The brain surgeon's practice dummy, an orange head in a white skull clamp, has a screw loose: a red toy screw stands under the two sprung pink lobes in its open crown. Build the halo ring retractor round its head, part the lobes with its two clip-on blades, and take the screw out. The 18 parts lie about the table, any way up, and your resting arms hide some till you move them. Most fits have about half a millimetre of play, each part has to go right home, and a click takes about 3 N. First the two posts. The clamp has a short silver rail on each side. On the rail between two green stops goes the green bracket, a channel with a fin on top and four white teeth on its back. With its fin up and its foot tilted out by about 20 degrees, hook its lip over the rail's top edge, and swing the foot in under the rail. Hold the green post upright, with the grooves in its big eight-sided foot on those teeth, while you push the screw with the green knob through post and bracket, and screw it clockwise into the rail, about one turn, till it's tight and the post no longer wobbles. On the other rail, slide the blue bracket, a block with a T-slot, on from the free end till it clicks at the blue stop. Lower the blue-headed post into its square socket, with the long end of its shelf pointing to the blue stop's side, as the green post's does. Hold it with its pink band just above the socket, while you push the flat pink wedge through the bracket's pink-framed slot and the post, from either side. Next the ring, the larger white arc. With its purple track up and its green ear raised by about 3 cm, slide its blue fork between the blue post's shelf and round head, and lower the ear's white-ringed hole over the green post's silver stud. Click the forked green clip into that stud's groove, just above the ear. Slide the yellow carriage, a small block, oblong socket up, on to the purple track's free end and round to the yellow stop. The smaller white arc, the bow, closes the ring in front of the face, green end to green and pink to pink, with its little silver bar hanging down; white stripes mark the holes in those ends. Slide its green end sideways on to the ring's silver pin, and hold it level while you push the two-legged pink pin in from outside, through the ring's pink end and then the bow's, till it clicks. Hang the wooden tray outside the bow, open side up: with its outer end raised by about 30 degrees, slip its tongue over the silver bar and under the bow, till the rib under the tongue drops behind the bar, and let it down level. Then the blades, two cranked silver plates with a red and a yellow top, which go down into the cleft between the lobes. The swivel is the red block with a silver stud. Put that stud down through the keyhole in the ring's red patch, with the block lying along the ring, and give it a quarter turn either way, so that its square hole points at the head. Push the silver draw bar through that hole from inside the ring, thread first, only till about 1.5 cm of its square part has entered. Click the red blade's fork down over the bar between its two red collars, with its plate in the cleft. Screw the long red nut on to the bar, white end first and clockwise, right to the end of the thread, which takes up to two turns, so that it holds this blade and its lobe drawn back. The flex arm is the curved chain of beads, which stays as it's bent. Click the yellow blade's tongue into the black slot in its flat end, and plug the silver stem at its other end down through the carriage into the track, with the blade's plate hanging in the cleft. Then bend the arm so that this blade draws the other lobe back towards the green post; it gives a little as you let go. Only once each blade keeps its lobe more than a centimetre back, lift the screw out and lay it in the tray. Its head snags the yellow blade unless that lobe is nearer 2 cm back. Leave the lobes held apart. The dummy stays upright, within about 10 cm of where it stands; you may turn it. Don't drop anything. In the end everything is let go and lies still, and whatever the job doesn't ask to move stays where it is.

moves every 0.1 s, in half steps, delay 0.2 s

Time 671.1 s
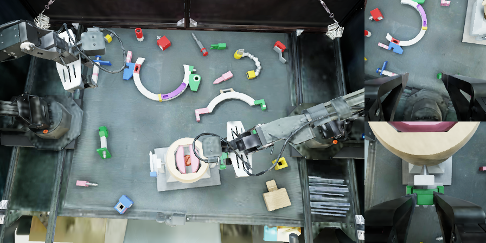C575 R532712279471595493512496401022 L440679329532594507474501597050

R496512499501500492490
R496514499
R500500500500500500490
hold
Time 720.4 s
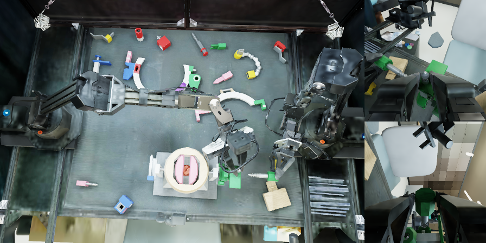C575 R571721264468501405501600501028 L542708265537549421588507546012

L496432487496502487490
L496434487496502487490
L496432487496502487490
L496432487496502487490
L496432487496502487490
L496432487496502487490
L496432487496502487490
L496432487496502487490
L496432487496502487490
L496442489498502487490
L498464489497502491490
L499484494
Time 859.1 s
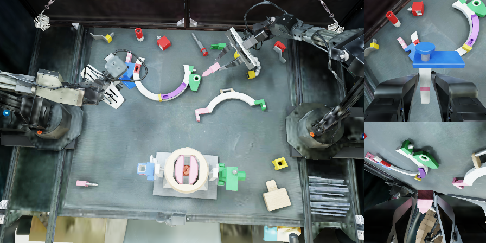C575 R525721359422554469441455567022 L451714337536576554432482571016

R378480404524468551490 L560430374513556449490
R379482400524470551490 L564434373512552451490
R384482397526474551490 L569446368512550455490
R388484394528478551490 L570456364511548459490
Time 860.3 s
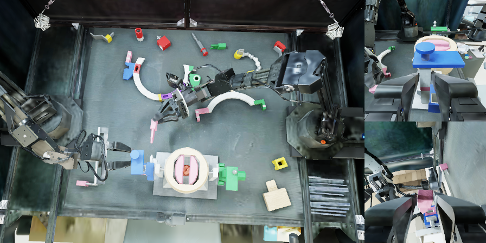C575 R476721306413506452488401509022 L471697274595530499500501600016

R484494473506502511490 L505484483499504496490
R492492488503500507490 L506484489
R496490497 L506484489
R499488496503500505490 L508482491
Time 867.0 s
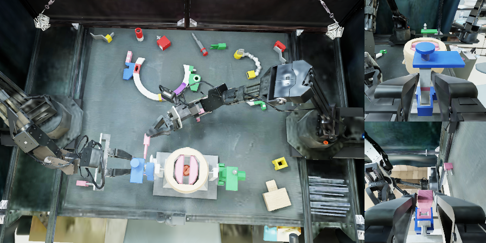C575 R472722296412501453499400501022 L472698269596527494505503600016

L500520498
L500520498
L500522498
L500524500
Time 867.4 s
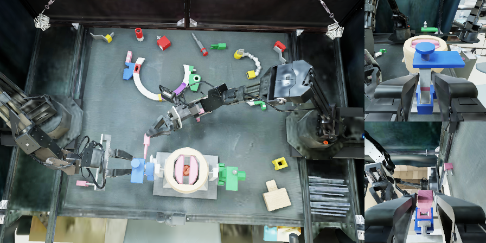C575 R472722296412501453499400501022 L472700269596526494505503600016

L498526500
L498526500
L498526500
L498526500
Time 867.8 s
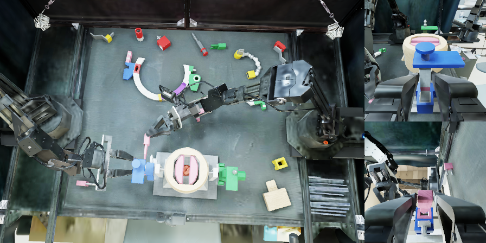C575 R472722296412501453499400501022 L472702269596526494505503600016

L498526500
L498526500
L498526500
L498526500
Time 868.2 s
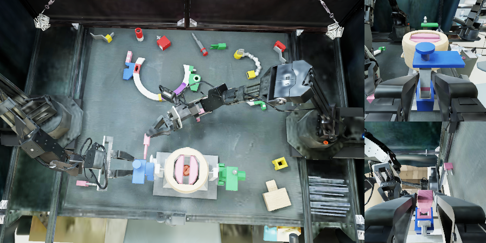C575 R472722296412501452499400501022 L472705269596526494505503600016

L498524500
L498520500
L498514500
L498510502
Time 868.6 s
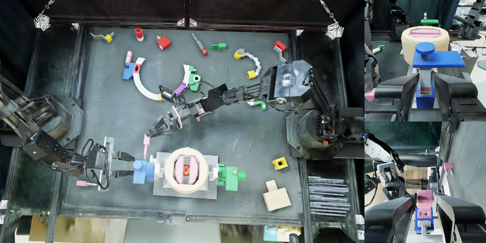C575 R472722296412501452499400501022 L472708269596526494505502600016

L498508500
L498506502
L498506502
L498508502
L498508502
L498508502
L498508502
L498508502
L498508502
L498508502
L498506500
L498508500
L498508502
L498508502
L498508502
L498508502
L498508500
L498508502
L498508502
L498508502
L498508502
L498506500
R497500495502498498490 L498508502
R493498493505498497490 L500506500
R493496491 L502506502
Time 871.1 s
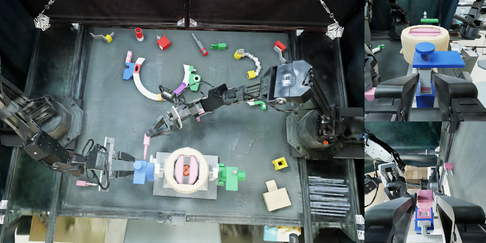C575 R472722296412501453498400501022 L472708269596526494505502600016

R494490487 L502506502
R494490485 L502506502
R494492487 L502506502
R495490491 L502506502
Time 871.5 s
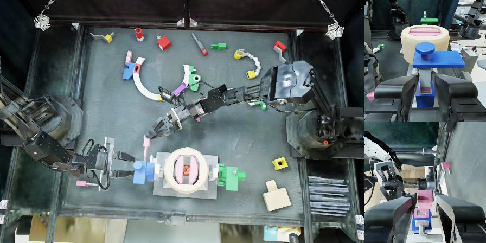C575 R472723295412504452497400499022 L472708269596526494505502600016

R494492497 L502504502
R496490499 L502504500
R496492501 L502506500
R496492501 L502506500
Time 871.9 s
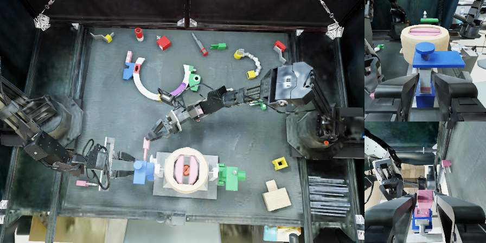C575 R471723293413504452496400499022 L472709269596526494506502600016

R496492501 L502504500
R496492501 L502504502
R496492501 L502504502
R498496500 L502504502
L502504502
L500504500
L500504500
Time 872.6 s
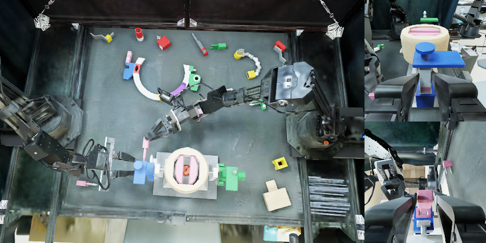C575 R471722293412503452497400499022 L472709269596527494506502600016

hold
R499498496
R499500492 L502504502
R500498490 L502504502
R500498488502498500490 L502504502
R500498488
R500498490
R500498488
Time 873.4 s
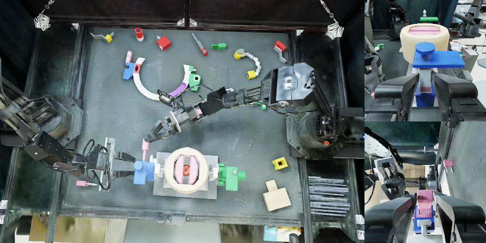C575 R471722292413503451497400498021 L472709269596527494506502600016

R500500486 L502502502
R500500486
R500500486
R500502486
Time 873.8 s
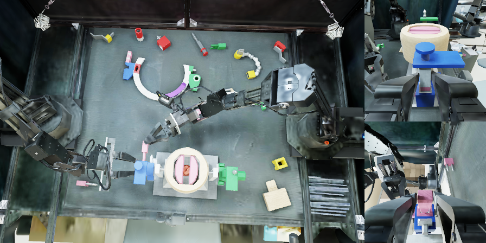C575 R471721289413503451498400498021 L472709269596527494506502600016

R500504486
R501502484
R500500500 L500500500
R500500500500500500490
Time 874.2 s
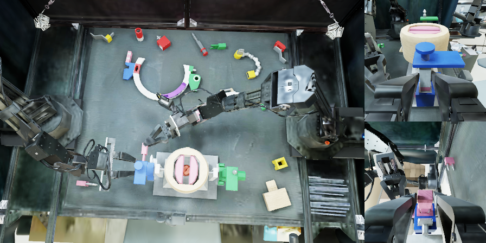C575 R470721288413503452498400498021 L472710269596527494506502600016

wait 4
R503500496
R501500494
R501500492
R501500492
R501500492
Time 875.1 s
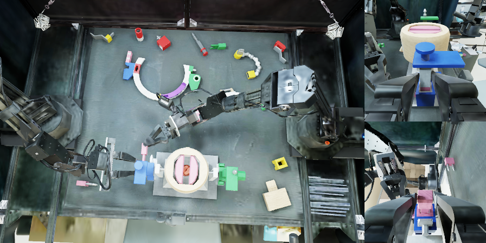C575 R470721288412503452498400497021 L472710269596527494506502600016

R503502492
R504502490
R504502490
R504502490
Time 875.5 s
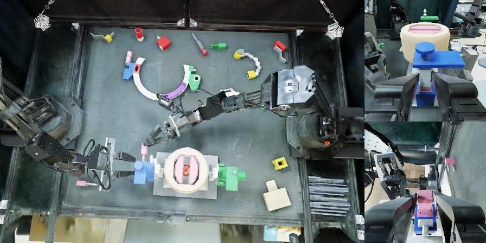C575 R470721288412503452498400497021 L472710269596527494505502600016

R504502490
R504502490
R504502489
R504502489
R504502490
R504502489
R504502489
R504502489
R504502489
R504502487
R504502487
R504504489
R504502489
R504502489
R504502487 L500498500
R504502487
R504502487
R504502487 L500496500
R504502487 L500496500
R504502487 L500496500
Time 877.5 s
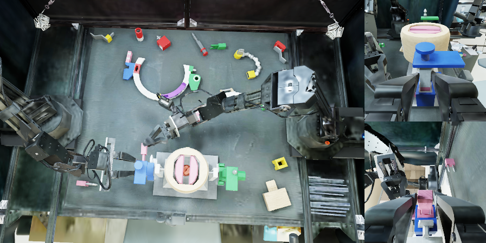C575 R470721288412503453498400498021 L472710269596527494505502600016

R504504489 L500494500
R502500488 L500494500
R502500490 L498494502
R504504489 L498494500
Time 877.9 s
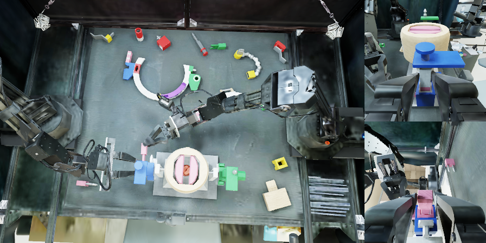C575 R470721288412503453498400498021 L472710269596527495505501600016

R502502490 L498494500
R504500490 L500494502
R503500492 L500496502
R503502492 L500496502
R503502492 L498496500
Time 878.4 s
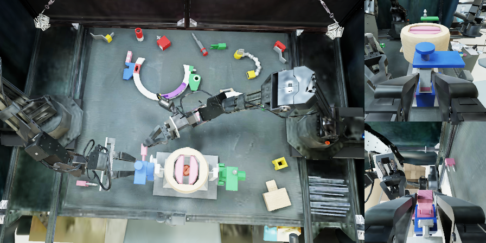C575 R470721288412503453498400498021 L472709269596527495505501600016

R503502492 L498496500
R503502492
R503502492
R503502492
R502502490
R501502492
R501502492
R501502492
R503502494
R501502494
R501502492
R501502494
R501502494
R503502494
R503502496
R503502496
R503502496
R503502496
R503502496
hold
R501504496
R500502498
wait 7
R500502500
hold
hold
hold
R500502502
hold
hold
L500502500
R500502502
hold
hold
R502502502 L498502500
R501502504
R501502504
R501502504
R501502506
R501502506
R501502506
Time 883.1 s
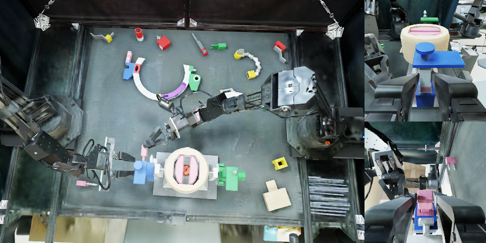C575 R470721287412503452498400498021 L472709269596527494505502600016

R501502506
R501502508
R501504508
R501502508
R498502510
R498504510
R499502508
R499502508
R499502508
R498502510
R498502510
R498502510
R498504512
R498504512
R498502512
R498502510
R498502512
R498502512
R498502512
R498502512
R498502512
R498504512 L502502500
R498502514 L502504500
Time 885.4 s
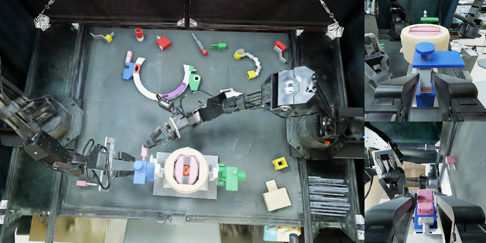C575 R470721287413503452498400497021 L472709269596527494505502600016

R498502514 L502504500
R498502514 L502504502
R498502514 L502504502
R498502514 L502504500
R498502514 L502506500
R498502514 L500506500
R496502513 L502506500
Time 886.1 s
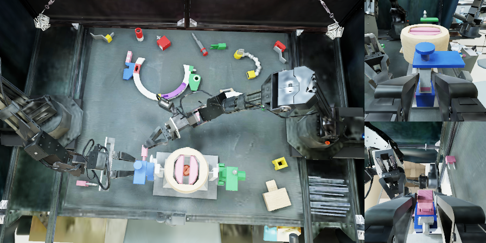C575 R471721287413503451498400497021 L472709269596527494506502600016

R496502513 L502504500
R498504514
R496502513 L500504500
R496502511 L500504498
R496502511
R496502510
R496502510
R496504511 L502504502
R496502510
R496502510
R494502509
R490502509
R491502507
R491504507
R491504507
R491504507
R491504507
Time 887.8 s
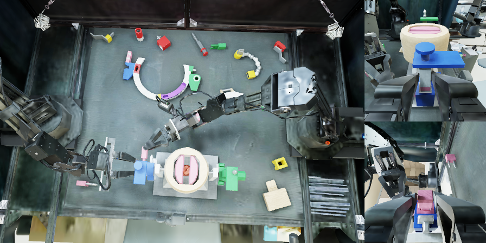C575 R470721285413503451498400497021 L472709269596527494506502600016

R491502507
R491502507
R491502507
R491502507
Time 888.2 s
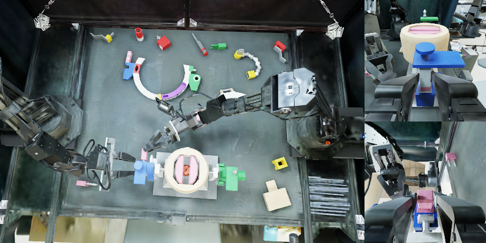C575 R470721284413503451498400497021 L472710269596527494506502600016

R491502505
R490502509
R490502510
R492502513
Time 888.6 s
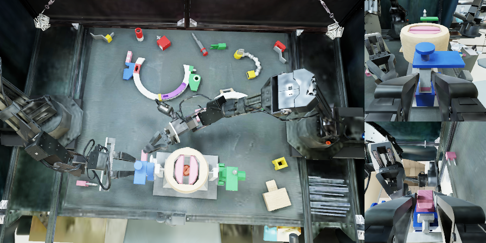C575 R470721283413503451498400497021 L472710269596527494506502600016

R492504511
R492502513
R492502513
R492502513
R492502513
R492502513
R492502511
R492504511
R500500500500500500490
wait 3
L500500500500500500514
L500498500500500500512
L500498500500500500509
hold
hold
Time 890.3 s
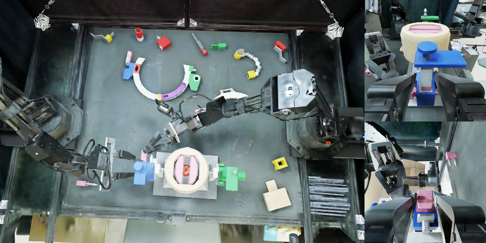C575 R470721283413503451498400497021 L472710269596527495505502600026

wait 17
R498500498
R499500496
R499500494
R497500491
R498502489
R500500500
R500500500
hold
hold
hold
hold
R500500498
R498500498
hold
R501502496
R501502496
R499500496
R499500494
R499502494
R499502492
R499502492
R500502490
R500502490
R500502490
R500502490
R500502490
R500502490
R500500500
hold
hold
hold
hold
hold
hold
hold
hold
hold
R500502500
hold
R500502498
R501504496
R501504496
R501504494
R501506492
R502506490
R502508490
R502508490
R502506490
R502506488
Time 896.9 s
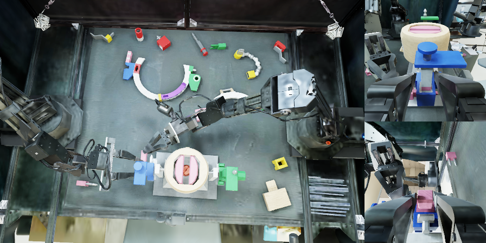C575 R470721283413503451498400497021 L472710269596527494505502600026

R502506488
R502506488
R502506488
R502508486
R502508486
R502508486
R503508484
R500500500
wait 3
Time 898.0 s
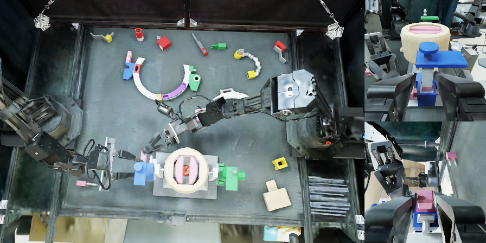C575 R470721282413503451498400497021 L472710269596527494505502600026

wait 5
R500502500500502502490
hold
R500504498498500502490
R500506498
R501508496
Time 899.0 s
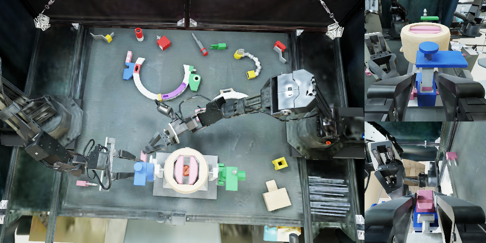C575 R470721282413503451498400497021 L472710269596527494505502600026

R501508496
R501510494496500499490
R501510496
R501512496
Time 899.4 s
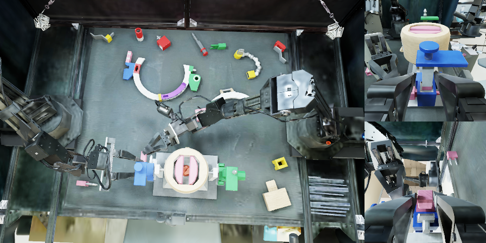C575 R470721282413502451499400498021 L472710269596527494505502600026

R500512498
R500512498
R500510500
R500508498
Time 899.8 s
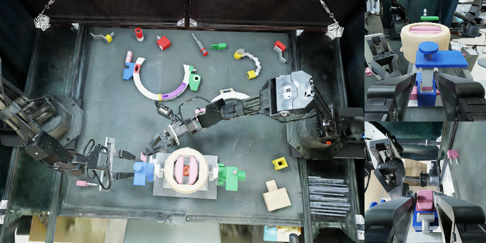C575 R470721281413501451499400499021 L472710269596527494505502600026

R500510500
R500510500
R500510498
R500510498
R500500500
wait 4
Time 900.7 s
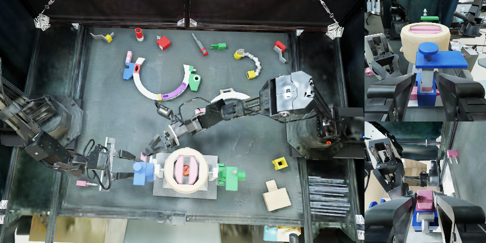C575 R470721281413502451498400500021 L472710269596527494505502600026

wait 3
R500500500500500500514
R500500500500500500513
R500500500500500500511
R499498508
R497498516
R497498518
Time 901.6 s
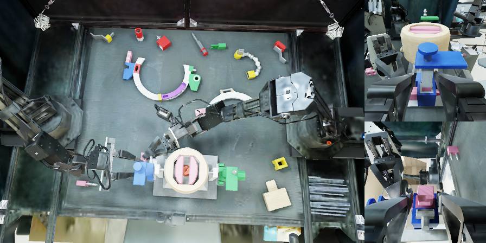C575 R470721278414502449498400499033 L472710269596527494505502600026

R497498518
R497498518
R498498514
R497498516
R498498510
R499498506
hold
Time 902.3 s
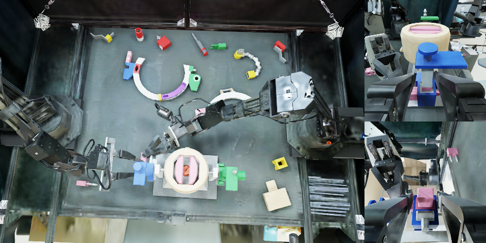C575 R470721280413502450498400499033 L472710269596527494505502600026

hold
R505498505 L496498501
R509498508 L489496502
R530498517 L465490502
R550502527 L443488502
R560498539513486504511 L437496526493488507519
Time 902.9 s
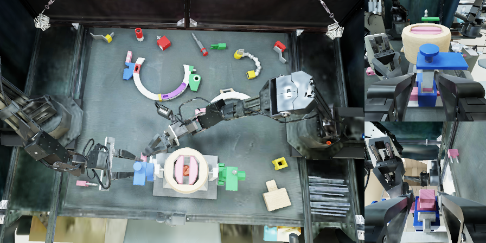C575 R471720281413501450499400500033 L471708270596527495504503600026

R561492545529474509511 L443506551485474514519
R555498556545464510507 L454524581478456523512
R550508561553458509500 L462538593471446529500
R550522575560456504500 L465546596470442533500
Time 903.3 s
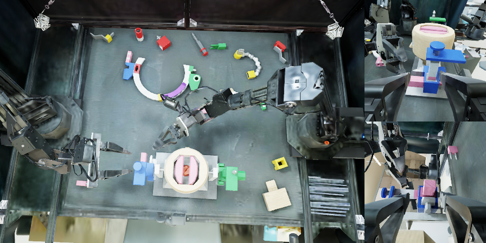C575 R480719288420505440504401487043 L462707277594532506490512599045

R552530588565458501500 L469548596472440534500
R558540609566464495500 L484544603478434535500
R564546623566466491500 L496542607482430535500
R565546631563472488500 L500544608482428535500
